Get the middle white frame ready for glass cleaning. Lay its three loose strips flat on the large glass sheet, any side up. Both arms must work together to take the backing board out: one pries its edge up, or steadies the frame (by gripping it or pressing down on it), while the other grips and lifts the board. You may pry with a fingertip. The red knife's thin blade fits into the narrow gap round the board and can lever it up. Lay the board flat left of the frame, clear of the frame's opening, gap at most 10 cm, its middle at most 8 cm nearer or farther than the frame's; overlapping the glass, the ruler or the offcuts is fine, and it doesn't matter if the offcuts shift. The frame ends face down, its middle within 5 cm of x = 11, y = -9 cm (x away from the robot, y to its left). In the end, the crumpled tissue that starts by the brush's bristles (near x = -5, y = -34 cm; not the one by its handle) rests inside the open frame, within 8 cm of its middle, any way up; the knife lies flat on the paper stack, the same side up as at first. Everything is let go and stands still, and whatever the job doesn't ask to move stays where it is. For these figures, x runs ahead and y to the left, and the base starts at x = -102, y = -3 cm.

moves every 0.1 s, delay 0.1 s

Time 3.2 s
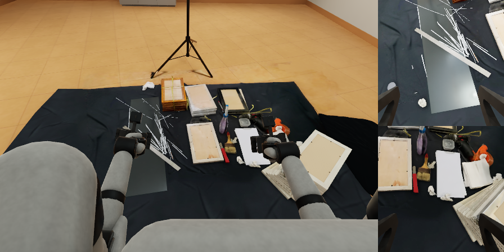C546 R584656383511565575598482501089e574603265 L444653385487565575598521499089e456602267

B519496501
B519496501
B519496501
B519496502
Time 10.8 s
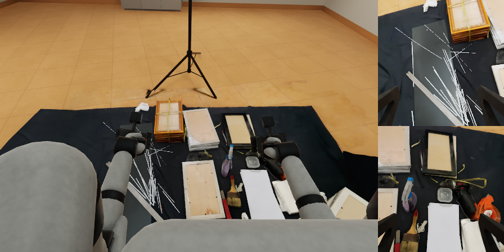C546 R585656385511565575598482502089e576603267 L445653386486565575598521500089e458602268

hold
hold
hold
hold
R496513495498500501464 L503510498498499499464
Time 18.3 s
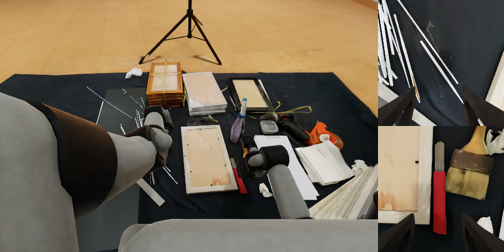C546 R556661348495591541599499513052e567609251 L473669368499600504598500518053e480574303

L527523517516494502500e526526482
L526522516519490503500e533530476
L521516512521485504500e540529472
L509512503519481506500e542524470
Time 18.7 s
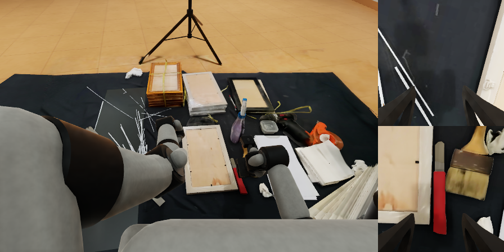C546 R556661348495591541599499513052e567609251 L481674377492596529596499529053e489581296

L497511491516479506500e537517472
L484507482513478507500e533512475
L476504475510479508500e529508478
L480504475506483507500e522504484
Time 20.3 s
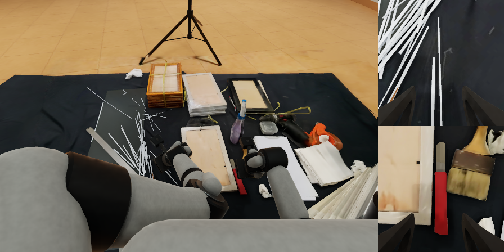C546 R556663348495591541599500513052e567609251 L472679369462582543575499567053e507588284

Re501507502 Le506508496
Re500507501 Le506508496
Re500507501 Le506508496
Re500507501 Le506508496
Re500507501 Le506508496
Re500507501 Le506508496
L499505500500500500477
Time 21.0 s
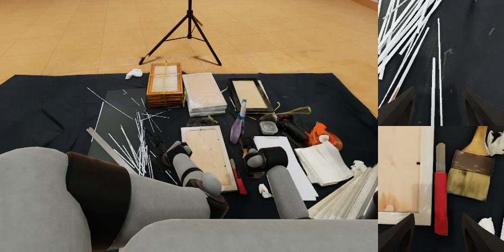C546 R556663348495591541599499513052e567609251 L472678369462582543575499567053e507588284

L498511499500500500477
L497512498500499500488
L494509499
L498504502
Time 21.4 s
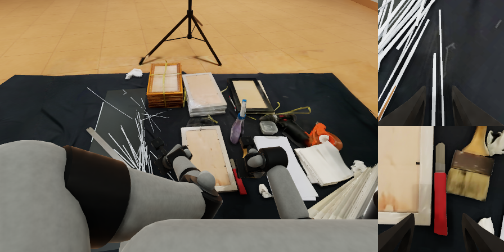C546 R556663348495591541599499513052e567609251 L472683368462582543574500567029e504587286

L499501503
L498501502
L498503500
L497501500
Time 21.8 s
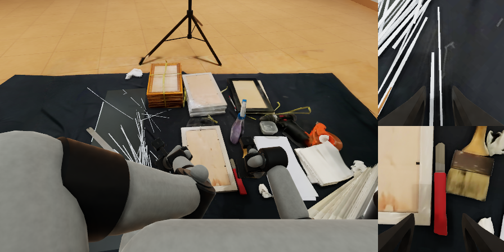C546 R556663348495591541599499513052e567609251 L472684368462582543574499567029e501586289

L497500502e496499502
L499501501
L499503499
L498501500500500500470
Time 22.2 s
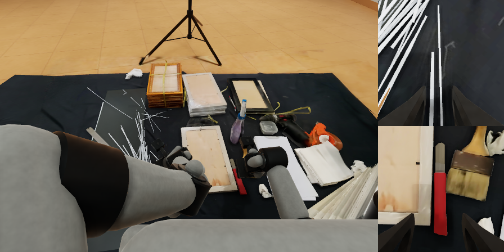C546 R556663348495591541599499513052e567609251 L472685368462582543575499567029e499584291

L497499501500500500470
L498499500500499500484
L499500499
hold
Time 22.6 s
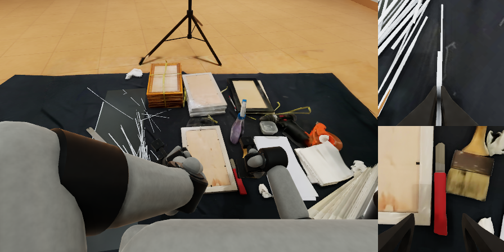C546 R556663348495591541599499513052e567609251 L472685368462582544575499567004e498584292

hold
L499489499
L499478499
L497467494
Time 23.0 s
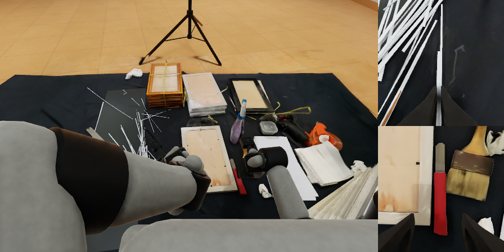C546 R556663348495591541599499513052e567609251 L468684366459581541573502568004e500581293

L495457495503502498496
L493461505504503499496e501449516
L499471509504503499496e501468509
L502483514504502500496
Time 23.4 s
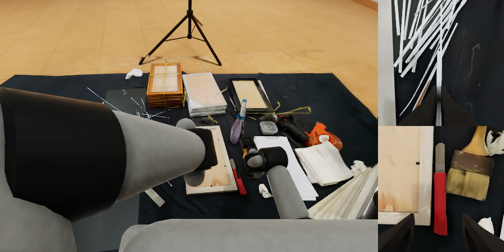C546 R556663348495591541599499513052e567609251 L466676361461583540574502567004e502565298

L501493508
L502498502
L502499501
L503499501
L502499501
L502499501
L502499501
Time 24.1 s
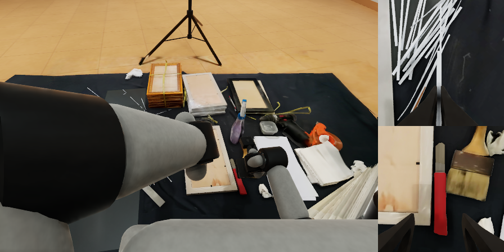C546 R556663348495591541599499513052e567609251 L466673363461581543575500567004e502562299

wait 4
L490501491500505500496
L479503481500510500496
L471502474499511500496
L469497476500512501496
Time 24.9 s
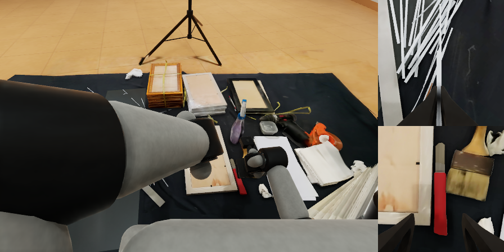C546 R556663348495591541599499513052e567609251 L463674358467582547581499559004e503561299

L471494481501512501496
L472496478500512500496
L472497476499512500496
L470498474499512501496
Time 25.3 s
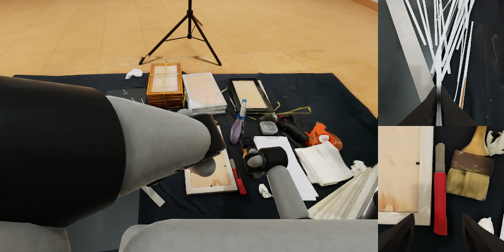C546 R556663348495591541599499513052e567609251 L452673350476581553590499543004e503559298

L480498484499507501496
L481503480499507500496
L479507475499511499496
L473509468498512500496e494521494
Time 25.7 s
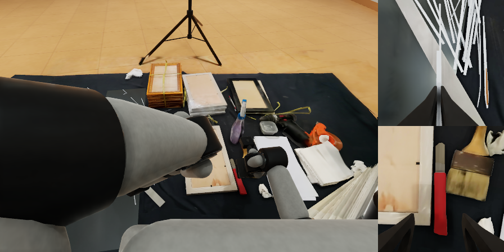C546 R556663348495591541599499513052e567609251 L444672344484580557596499529004e502561298

L468516468497506501496e490527493
L477521477499503501496
L489518486
L494516492
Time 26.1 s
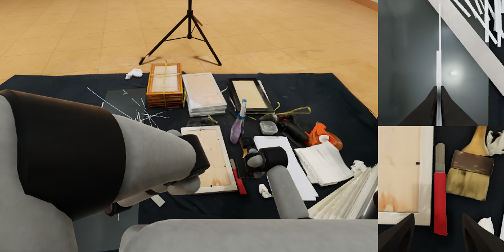C546 R556663348495591541599499513052e567609251 L434679333488582556598500520004e497570296

L495515499
L495508501
L493503496499499501514
L494499498500499501513
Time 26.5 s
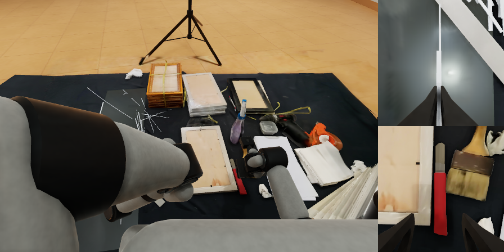C546 R556663348495591541599499513052e567609251 L435684333491582557598498519005e495574295

L495499499500499501510
L496499499
L496499499
L496499499
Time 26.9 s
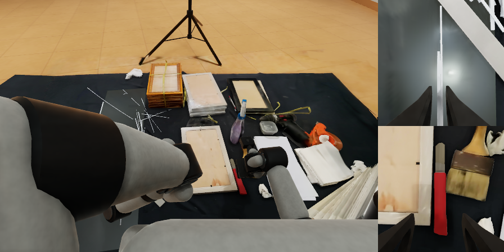C546 R556663348495591541599499513052e567609251 L434684333490582557598498519015e495573295

L497484499
L499469499
L501475502
L509492507e509495500
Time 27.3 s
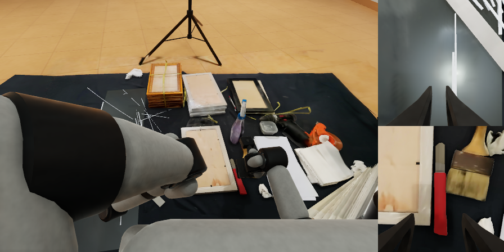C546 R556663348495591541599499513052e567609251 L430676331486581556598502521015e497571296

L509502502e505501498
L506503497
L503501497
L503500499
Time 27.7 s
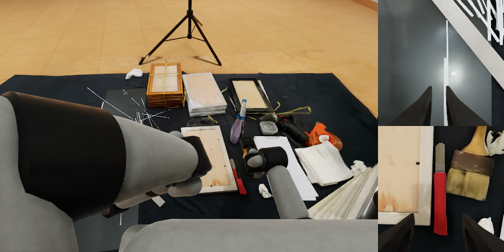C546 R556663348495591541599499513052e567609251 L432676333488582557598501520015e499570296

hold
hold
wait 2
R502509490497500500487 L511500507
R504518480494499500487 L521501515500499500500
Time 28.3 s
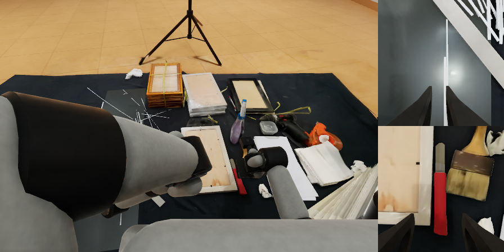C546 R556663348495591541599499513049e567609251 L433676332489582556598500520015e499569296

R504525473492499500493 L529501521500498500500
R506527471491500499500 L532499528501498500500
R504522476493500500500 L526497525
R502518485495500500500 L525498522500499500500
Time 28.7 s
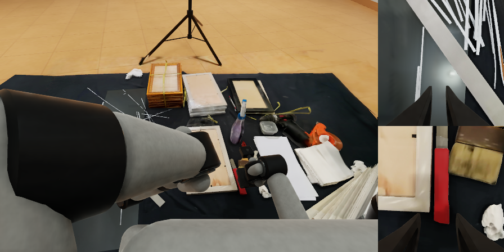C546 R557671340495594533599500514039e568609248 L443677340487581557597499523015e502566296

R502518491495500500500 L527501519499498500500
R501516495496500500500 L528500522500498500500
R500507499 L514498514
R500499503 L511500509
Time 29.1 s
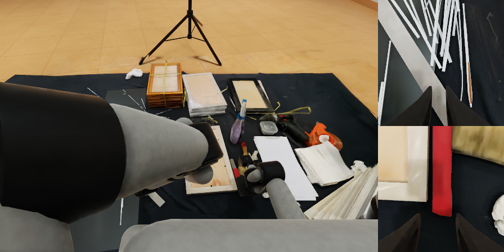C546 R557678335495596526599501514039e568609248 L454677348487581557597498525015e503563297

R500498503 L513502508499499501500
R500498502 L515502510
R500499502 L512500509500499501500
R500499502 L508500506
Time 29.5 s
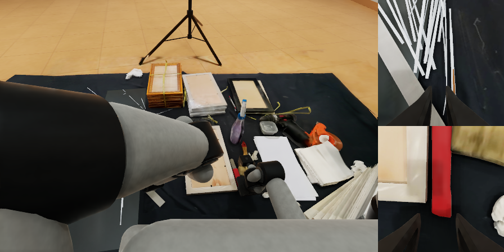C546 R557678335495596526599501514039e568609248 L458677352485581556596499527015e503562298

L507501506
L505503504
L505503504499499500500
L504503504
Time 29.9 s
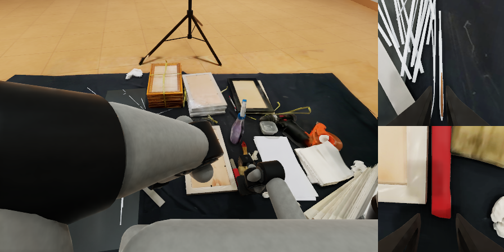C546 R557678336495596527599501515039e568609248 L462678354485581556596498528015e503562298

L502503504
L500502503
L499502500
L497500500
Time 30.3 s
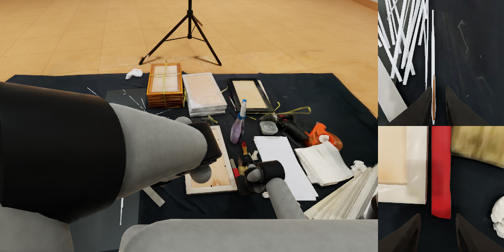C546 R558678336495596527599501515039e568609248 L464679355486582556596498528015e502563298

L497500500
L497499500
L498499500
L498499500
hold
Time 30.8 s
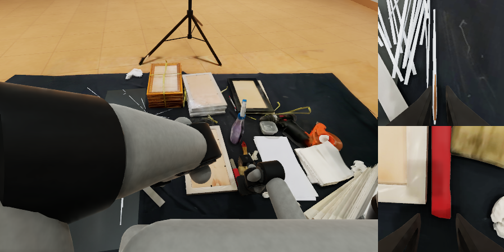C546 R558678336495596527599501515039e568609248 L464679355485582555596499528015e502563298

hold
hold
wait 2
R501503500 L499504501500500501500
R502506500501500499500 L498509500
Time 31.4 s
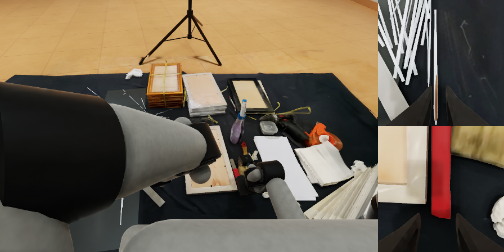C546 R558678336495596527599501515039e568609248 L463680355484582555596499528015e502563298

R501505499 L498508498
R502505498 L497504497
R502507498 L498501501501500501500
R502508498 L500501503
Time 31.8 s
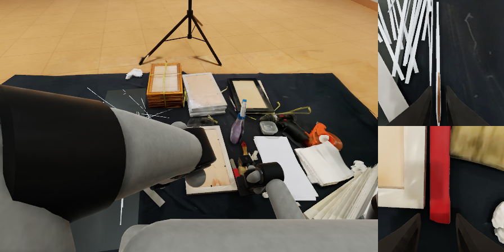C546 R558680336495596528599501515039e568609248 L463682355484582555596500528015e500566297

R501507498
R500506499 L499501500
R500506499 L499500501
R501504499
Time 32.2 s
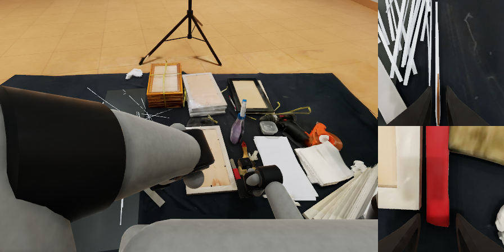C546 R559683336496596528599500515039e568609248 L463683355484582555596500528015e500566297

R500500500
L499499502
L499499502
hold
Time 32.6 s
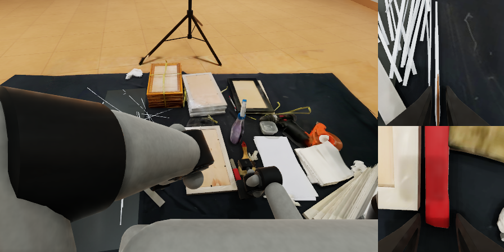C546 R559684335496596527599500515039e568609248 L463684355484582555596500528015e499567297

hold
hold
R500499501500500500479
R500499500500500500479 L500500500
R500499500500500500489 L500502500
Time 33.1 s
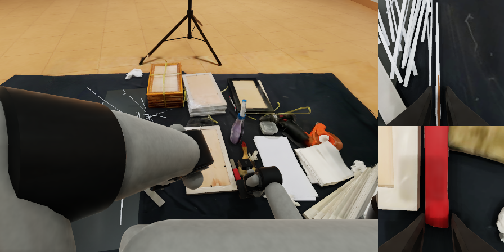C546 R559684335496596528599500515027e568609248 L463684355484582555596500528015e499567297

R500500500500500500493 L500502500
R501500490500500500493 L500503500
R502500480500500500493 L500503500
R503501473 L500502500
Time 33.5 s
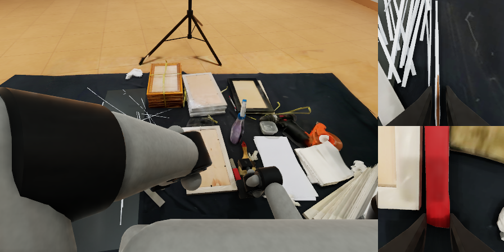C546 R558683335495596529599500515025e568609247 L463685355484582556596500528015e499568297

R506503470 L499502499
R506501472 L499501500500500500484
R505500473 L499500500500500500484
R505501472
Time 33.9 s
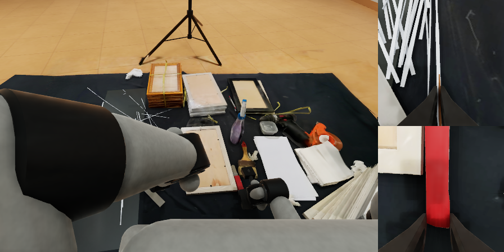C546 R559684325495596528599501515025e569610237 L463686355484582556596500528003e498569297

R505502472
R504501482 L500488500
R502500493 L500479500
R502500498 L502481502
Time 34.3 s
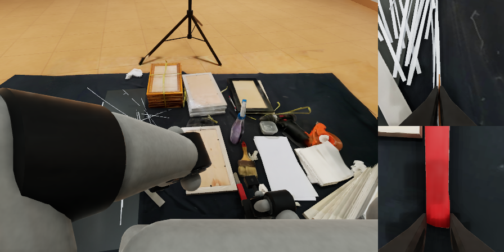C546 R560684317495596528599501515025e570609230 L460684354482581555596502529002e499567297

R502499499 L504485504
R502499499 L501489497
R502499499 L496490495
R502499499 L497491497
